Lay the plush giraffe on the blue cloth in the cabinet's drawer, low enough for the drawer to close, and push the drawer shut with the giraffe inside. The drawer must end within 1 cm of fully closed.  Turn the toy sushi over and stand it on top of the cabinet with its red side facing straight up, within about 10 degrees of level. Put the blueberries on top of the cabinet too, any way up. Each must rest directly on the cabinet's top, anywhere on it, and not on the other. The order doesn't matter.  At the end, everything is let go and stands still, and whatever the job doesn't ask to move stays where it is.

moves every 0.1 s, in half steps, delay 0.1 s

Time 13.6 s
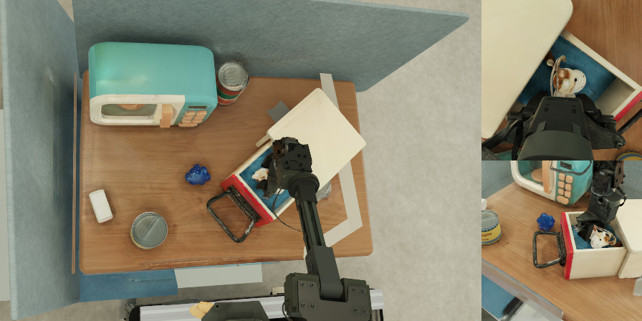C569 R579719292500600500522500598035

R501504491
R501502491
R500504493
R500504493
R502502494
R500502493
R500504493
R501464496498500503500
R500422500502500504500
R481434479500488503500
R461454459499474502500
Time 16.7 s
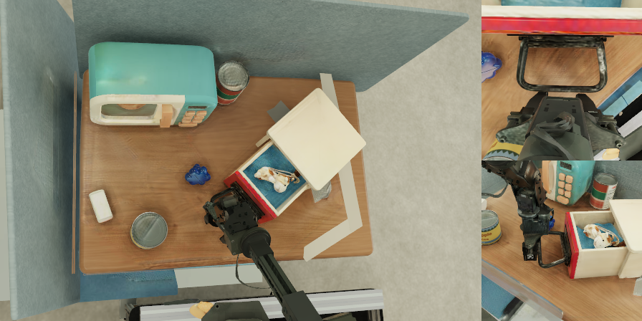C569 R559726268500600498431501573035

R555500543
R547500534
R543502529496504499500
R542502528
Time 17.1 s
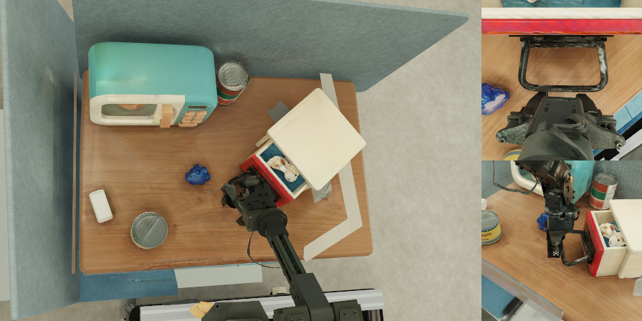C569 R566726276500600498432501573035

R542502528
R533502519
R527502514496502502500
R523502512
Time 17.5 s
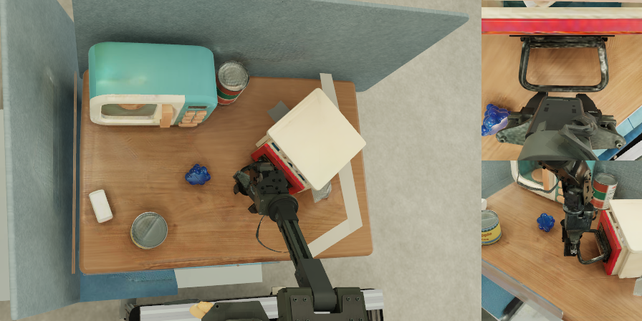C569 R572726282500600498432501573035

R523500509
R518500506
R515502506
R515500506
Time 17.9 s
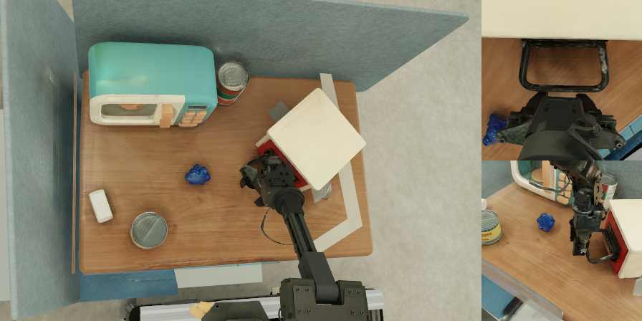C569 R575726285501600499432501573035

R515502506
R514502505
R513500499
R511500498
